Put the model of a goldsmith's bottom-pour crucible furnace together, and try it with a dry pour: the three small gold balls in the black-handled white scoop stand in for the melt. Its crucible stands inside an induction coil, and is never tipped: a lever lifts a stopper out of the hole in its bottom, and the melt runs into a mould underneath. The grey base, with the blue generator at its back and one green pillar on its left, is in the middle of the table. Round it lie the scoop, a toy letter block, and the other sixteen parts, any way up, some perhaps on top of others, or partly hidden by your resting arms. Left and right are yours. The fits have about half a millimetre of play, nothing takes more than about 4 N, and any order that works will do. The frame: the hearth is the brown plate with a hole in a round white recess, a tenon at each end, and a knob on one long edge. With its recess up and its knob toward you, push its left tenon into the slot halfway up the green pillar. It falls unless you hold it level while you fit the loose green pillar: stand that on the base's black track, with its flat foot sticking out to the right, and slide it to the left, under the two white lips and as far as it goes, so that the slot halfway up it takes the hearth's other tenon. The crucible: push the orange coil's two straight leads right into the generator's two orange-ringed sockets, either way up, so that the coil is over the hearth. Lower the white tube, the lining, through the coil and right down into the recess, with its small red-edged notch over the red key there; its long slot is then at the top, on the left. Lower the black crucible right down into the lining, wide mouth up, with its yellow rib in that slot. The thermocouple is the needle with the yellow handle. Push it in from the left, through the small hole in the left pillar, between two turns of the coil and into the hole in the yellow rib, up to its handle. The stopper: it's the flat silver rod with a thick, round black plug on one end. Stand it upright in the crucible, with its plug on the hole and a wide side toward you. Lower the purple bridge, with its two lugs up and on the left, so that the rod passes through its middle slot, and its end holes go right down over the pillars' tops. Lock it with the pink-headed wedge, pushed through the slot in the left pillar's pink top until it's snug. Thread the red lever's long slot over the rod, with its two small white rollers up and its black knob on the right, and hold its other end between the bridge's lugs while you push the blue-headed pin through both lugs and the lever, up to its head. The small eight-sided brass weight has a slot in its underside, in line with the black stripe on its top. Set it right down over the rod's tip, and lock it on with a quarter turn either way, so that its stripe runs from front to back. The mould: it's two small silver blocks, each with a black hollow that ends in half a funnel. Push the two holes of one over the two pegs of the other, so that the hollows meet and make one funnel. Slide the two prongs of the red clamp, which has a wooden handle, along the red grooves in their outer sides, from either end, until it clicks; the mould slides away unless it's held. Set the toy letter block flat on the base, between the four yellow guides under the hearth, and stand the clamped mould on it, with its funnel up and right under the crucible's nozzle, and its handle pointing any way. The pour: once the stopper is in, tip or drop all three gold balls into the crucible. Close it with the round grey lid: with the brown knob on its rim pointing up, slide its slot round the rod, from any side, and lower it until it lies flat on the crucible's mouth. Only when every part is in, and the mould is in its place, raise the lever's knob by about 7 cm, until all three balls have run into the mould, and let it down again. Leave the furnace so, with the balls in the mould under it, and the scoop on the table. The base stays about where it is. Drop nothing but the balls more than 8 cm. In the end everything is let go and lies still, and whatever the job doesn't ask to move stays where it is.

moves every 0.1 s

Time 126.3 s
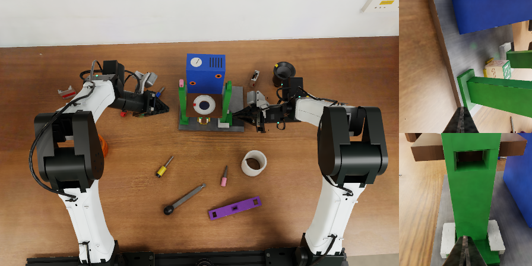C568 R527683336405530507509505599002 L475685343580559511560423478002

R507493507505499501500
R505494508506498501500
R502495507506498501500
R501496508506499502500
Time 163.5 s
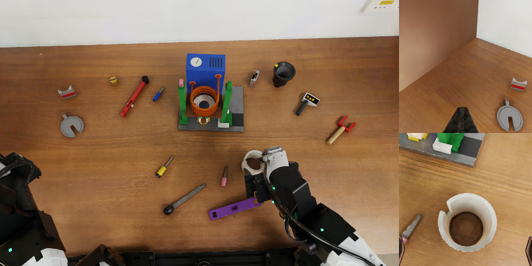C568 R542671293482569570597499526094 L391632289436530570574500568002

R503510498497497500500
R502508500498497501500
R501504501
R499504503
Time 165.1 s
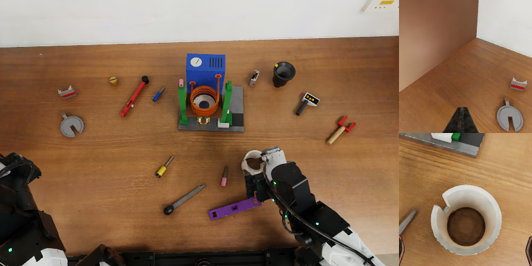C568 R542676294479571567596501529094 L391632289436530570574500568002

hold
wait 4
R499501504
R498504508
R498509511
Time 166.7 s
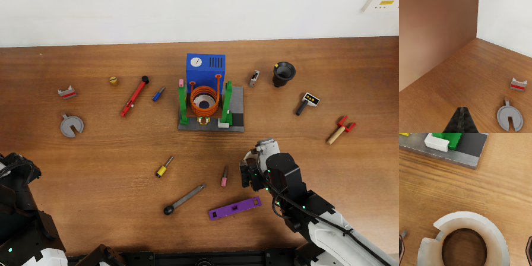C568 R540680302480570568596501528094 L391632289436530570574500568002

R500510499
R501508498
R501507497
R501506497
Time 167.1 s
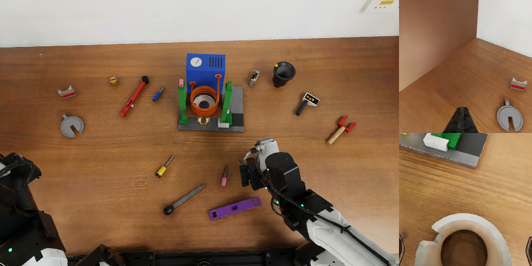C568 R540681302480570568596500528094 L391632289436530570574500568002

R501506497
R501506497
R501505497
R501504498499500500460
R500502499500500500460
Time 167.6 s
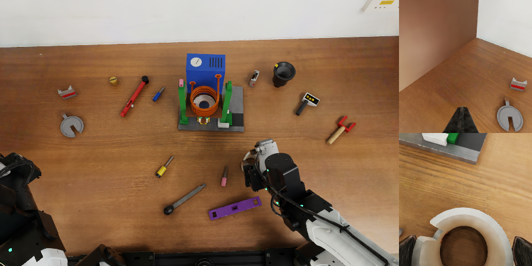C568 R540682301480571567596500529069 L391632289436530570574500568002

R500501500500500500460
R500501499500500500460
R500501499500500500460
R500501499500500500460
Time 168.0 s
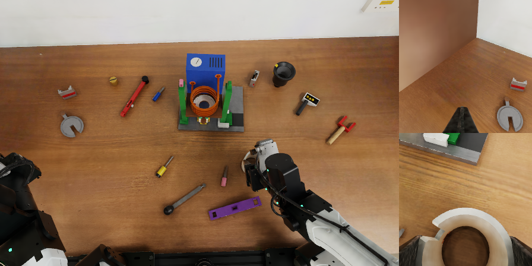C568 R540682302479571567596501529064 L391632289436530570574500568002

hold
hold
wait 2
R500495499 L505499505499502502540
R500490499 L509499510498505504540
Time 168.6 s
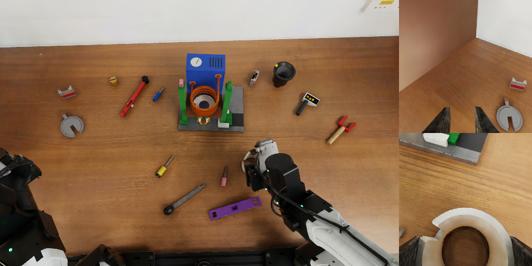C568 R540682301479571567596501529064 L391632290436530571575500567032

R500479500 L517498520497509509540
R498469503 L522499527495512513540
R494464509501501504490 L528503529493514515540
R489459516503502508490 L529505528491513516522
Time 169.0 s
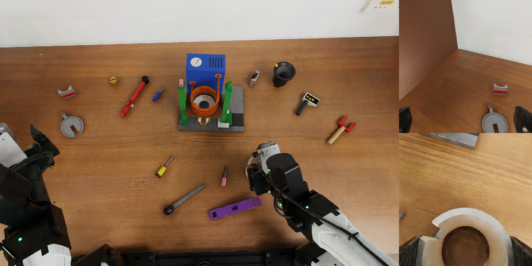C568 R542680298482577562596500529064 L400629300445523580583510554090

R488460519505502510490 L520506519492509513507
R487459521503505514490 L521504517493508514500
R486458520499507516490 L525502518495509515500
R485460520500507516490 L523504516495508513500
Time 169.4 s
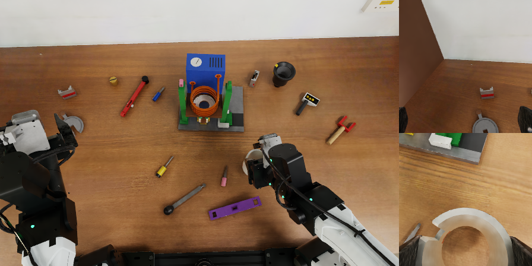C568 R539674301478577560596509525064 L409629307453519586588523542094

R484459521499508518490 L525506514495508513500
R485459519496508519490 L529505515496509514500
R486461518497508517490 L526504513496509513500
R485457519497508518490 L528505512496508514500
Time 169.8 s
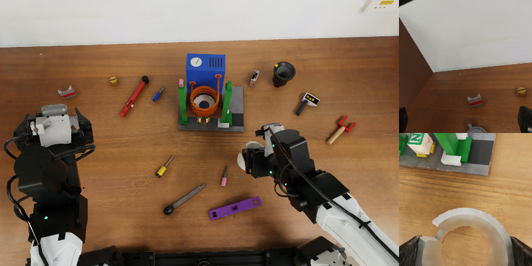C568 R536667304472578556596523516064 L418628313462515591589534532094

R485457517495508519490 L532504512497509515500
R487459518496508518490 L530504511497508514500
R486457517497508518490 L530505509497508514500
R487457515495508518490 L534505508498508515500
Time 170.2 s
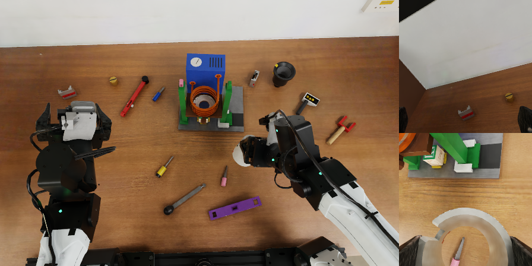C568 R534660306466579551593537505064 L430627317472510595587545521094

R488458515496508517490 L533505507498508514500
R488457515496508517490 L534506505498508515500
R488457513495508518490 L536505503499508515500
R489458513495508517490 L535505502499508515500
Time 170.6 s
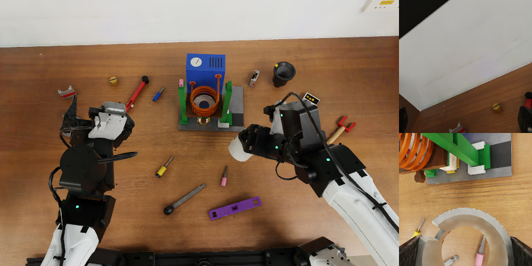C568 R532653308459579547587549494064 L444627320483506598583555511094

R490457513495508517490 L535505500500507515500
R490457512495508517490 L537505498501508515500
R490457511495508517490 L537506497500508515500
R490457510494508517490 L537506495500507515500
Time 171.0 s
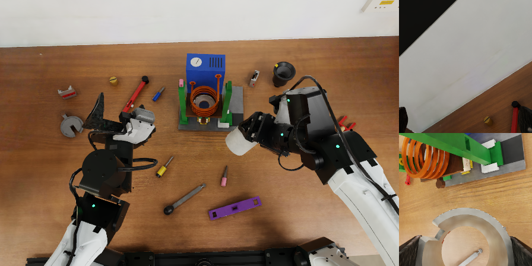C568 R530647310454578543580557483064 L456627319494502600577564504094

R491456509494508516490 L538505492502507515500
R491457510494508516490 L538505491502507514500
R492456509494508516490 L536507489502507515500
R493457508494508516490 L536506487503507514500
